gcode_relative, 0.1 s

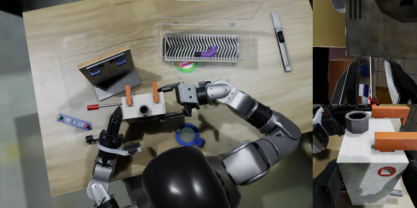R 220 -51 113, 32 91 -26, 94 -33 0, 60. L 252 53 111, 72 -65 24, 24 -9 -97, 27. Camera 100 19 931, 15 -8 -99, -46 -89 0

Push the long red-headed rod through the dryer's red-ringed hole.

T1 G91 G1 X0.0 Y0.0 Z0.0 A0.0 B0.0 C0.0 S18.6
T2 G91 G1 X-0.4 Y6.0 Z-1.2 A0.2 B-0.1 C-0.2 S0.3
